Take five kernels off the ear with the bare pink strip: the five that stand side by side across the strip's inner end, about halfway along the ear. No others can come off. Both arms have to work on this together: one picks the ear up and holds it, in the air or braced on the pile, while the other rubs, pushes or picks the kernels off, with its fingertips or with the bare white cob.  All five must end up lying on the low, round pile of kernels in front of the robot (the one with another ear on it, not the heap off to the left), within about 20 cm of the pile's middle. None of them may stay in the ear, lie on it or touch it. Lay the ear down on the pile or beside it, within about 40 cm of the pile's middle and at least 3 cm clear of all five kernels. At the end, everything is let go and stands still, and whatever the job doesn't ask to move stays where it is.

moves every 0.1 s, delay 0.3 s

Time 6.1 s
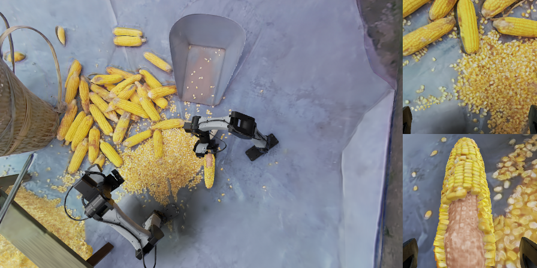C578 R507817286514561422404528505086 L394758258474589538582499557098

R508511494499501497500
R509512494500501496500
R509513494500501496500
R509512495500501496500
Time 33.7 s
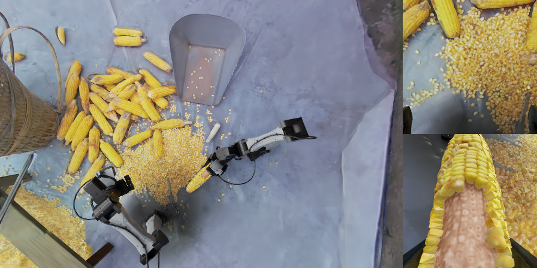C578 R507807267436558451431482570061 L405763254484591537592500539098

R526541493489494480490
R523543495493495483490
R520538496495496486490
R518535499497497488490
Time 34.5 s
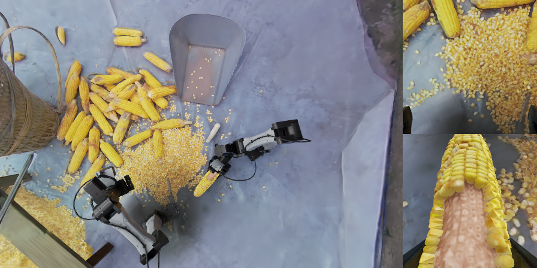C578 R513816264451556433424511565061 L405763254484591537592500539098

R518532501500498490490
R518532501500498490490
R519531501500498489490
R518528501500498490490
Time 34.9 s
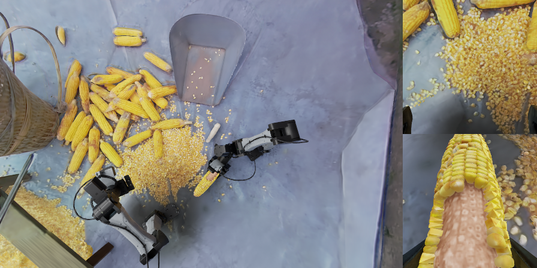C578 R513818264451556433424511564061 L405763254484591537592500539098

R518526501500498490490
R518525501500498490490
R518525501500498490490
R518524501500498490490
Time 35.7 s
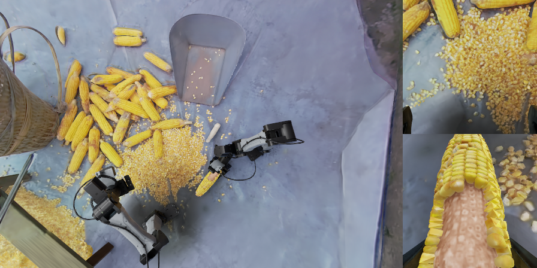C578 R516824264455559433425516564061 L405763254484591537592500539098

R504504500
R504504500
R504503500
R503503500
R503503500
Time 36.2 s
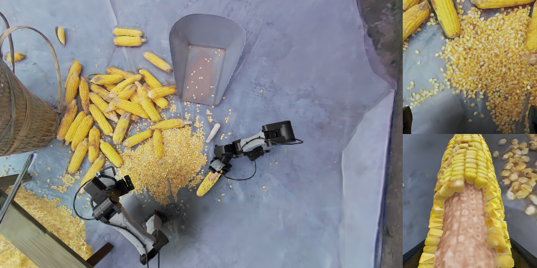C578 R517825264456559432425517564061 L405763254484591537592500539098

R503503500
R503503500
R503503500
R503503500
R502503501
R502503501
R502503501
R502503501
R502502501
R501502501
R501502501
R501502500500500499521
R501502500500500499521
R500501500500500499518
R492495500
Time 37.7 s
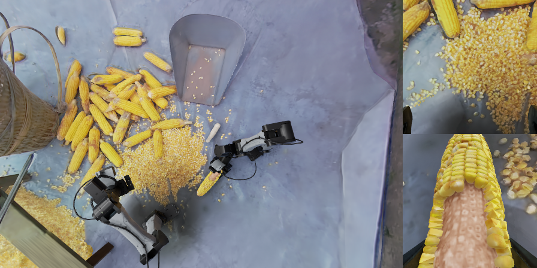C578 R517825264456559432424517563062 L405763254484591537592500539098

R492495501
R493495501
R494489502
R495484504
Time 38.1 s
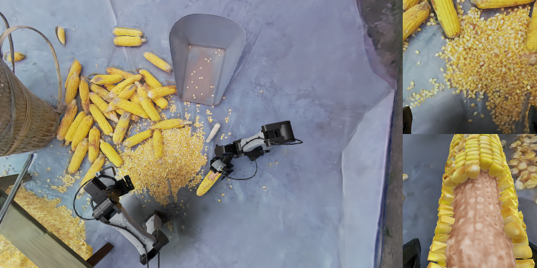C578 R519827264459560432424519562081 L405763254484591537592500539098

R497470508500501503518
R496457511500501505518
R493446511499500509508
R490440510498499511500
R491448508498499511500
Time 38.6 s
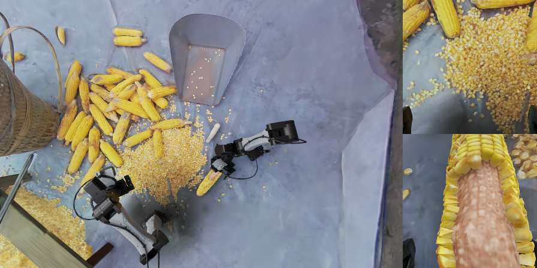C578 R522825266463564433426523564094 L405763254484591537592500539098

R491457506499498510500
R492470503499498509500
R492478501499499508500
R493482500499499507500
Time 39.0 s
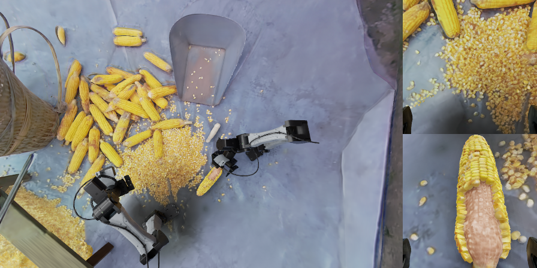C578 R523812270461563433427523564098 L405763254484591537592500539098

R493483500499499507500
R492484500499499507500
R492484500499500507500
R493486500499500505500
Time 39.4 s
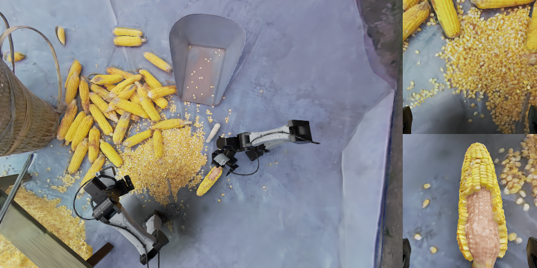C578 R523810270461563433426522564098 L405763254484591537592500539098

R495491500499500504500
R497495500
hold
hold
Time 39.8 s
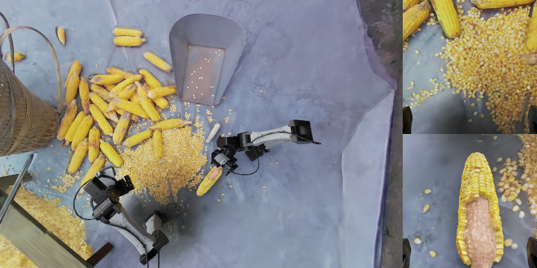C578 R521807270458560432425519563098 L405763254484591537592500539098

hold
hold
hold
hold
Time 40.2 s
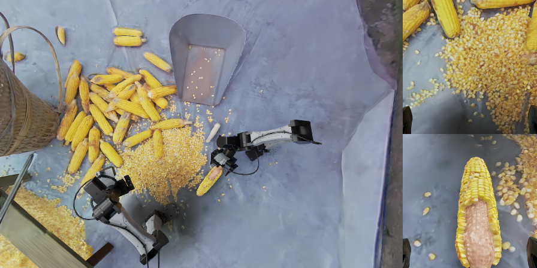C578 R521806270457559432424518563098 L405763254484591537592500539098

hold
hold
hold
hold
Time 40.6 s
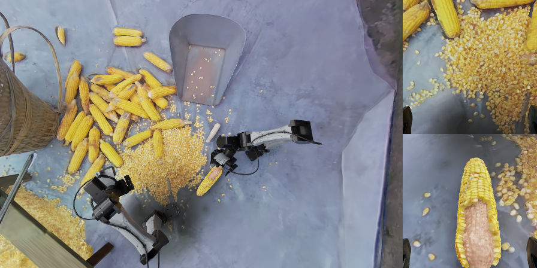C578 R521805270457559432424518563098 L405763254484591537592500539098

hold
hold
hold
hold
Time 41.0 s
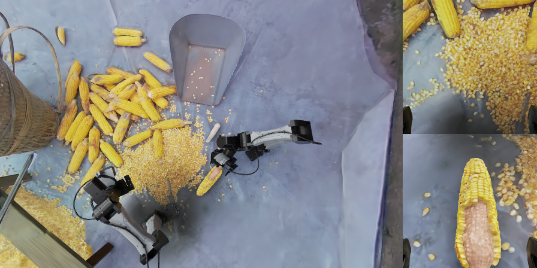C578 R521805270457559432424518563098 L405763254484591537592500539098

hold
hold
hold
hold
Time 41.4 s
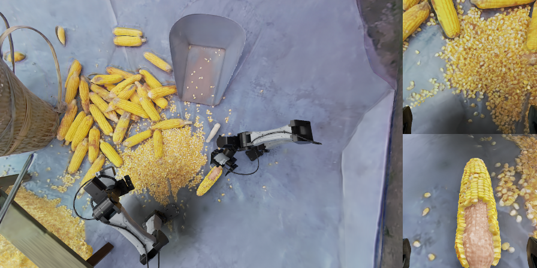C578 R521805270457559432424518563098 L405763254484591537592500539098

done
